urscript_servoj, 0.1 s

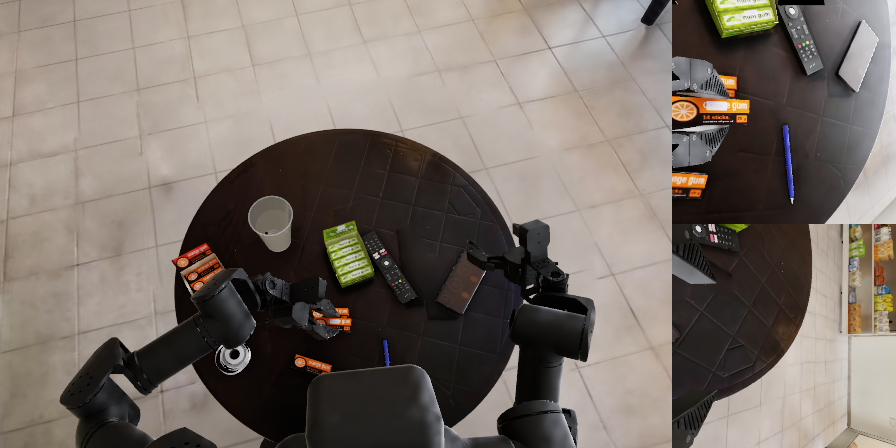R joints 4 -13 -22 -139 12 75 49, 479 -348 175, 78 20 -59, 24 -97 -2, 108. L joints -43 51 -64 -119 16 42 -54, 333 32 62, -8 -56 -82, -99 14 0, 31. Camera 32 24 1210, 44 -2 -90, -9 -100 -2
servoj([0.0694, -0.2311, -0.3769, -2.4260, 0.2123, 1.3070, 0.8480]) # right
rq_move(0) # right
servoj([-0.7536, 0.8834, -1.1111, -2.0782, 0.2720, 0.7399, -0.9396]) # left
rq_move(182) # left

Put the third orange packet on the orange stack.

servoj([-0.7545, 0.8831, -1.1065, -2.0813, 0.2734, 0.7375, -0.9393]) # left
rq_move(255) # left
